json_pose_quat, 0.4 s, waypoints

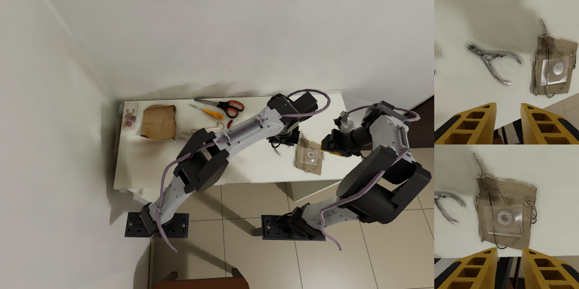R 259 -356 92, 9 22 -97, -21 -95 -23, 23. L 284 -192 111, 12 -27 -95, -23 -94 24, 24. Camera -40 38 839, 38 0 -92, 2 -100 1
{"right": {"position": [0.259, -0.356, 0.092], "rotation": [0.115, -0.987, 0.108, -0.035], "gripper": 0.023}, "left": {"position": [0.284, -0.192, 0.111], "rotation": [0.131, 0.983, -0.108, 0.076], "gripper": 0.024}}

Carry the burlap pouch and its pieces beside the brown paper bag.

{"right": {"position": [0.256, -0.366, 0.055], "rotation": [0.140, -0.982, 0.124, -0.010], "gripper": 0.022}, "left": {"position": [0.281, -0.267, 0.063], "rotation": [0.163, 0.977, -0.127, 0.047], "gripper": 0.023}}
